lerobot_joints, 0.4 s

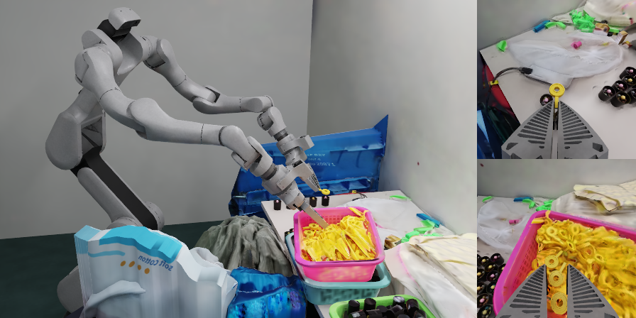R joints 7 -29 -52 -51 37 -39 22, 801 -184 157, 61 32 -72, 51 -86 6, 37. L joints 24 30 21 -84 -42 60 9, 694 257 79, 62 -9 -78, -17 -98 -2, 6. Camera 1068 -1665 907, -32 88 -34, 94 34 0
{"right_j1.pos": 6.7, "right_j2.pos": -29.1, "right_j3.pos": -52.1, "right_j4.pos": -51.1, "right_j5.pos": 36.9, "right_j6.pos": -38.9, "right_j7.pos": 22.1, "right_grip.pos": 30, "left_j1.pos": 24.2, "left_j2.pos": 30.1, "left_j3.pos": 20.8, "left_j4.pos": -84.3, "left_j5.pos": -41.6, "left_j6.pos": 60.4, "left_j7.pos": 9.4, "left_grip.pos": 5}

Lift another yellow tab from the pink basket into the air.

{"right_j1.pos": 6.8, "right_j2.pos": -29.0, "right_j3.pos": -52.4, "right_j4.pos": -50.8, "right_j5.pos": 36.6, "right_j6.pos": -38.8, "right_j7.pos": 22.4, "right_grip.pos": 30, "left_j1.pos": 24.1, "left_j2.pos": 26.2, "left_j3.pos": 17.6, "left_j4.pos": -81.7, "left_j5.pos": -42.7, "left_j6.pos": 61.1, "left_j7.pos": 14.3, "left_grip.pos": 0}
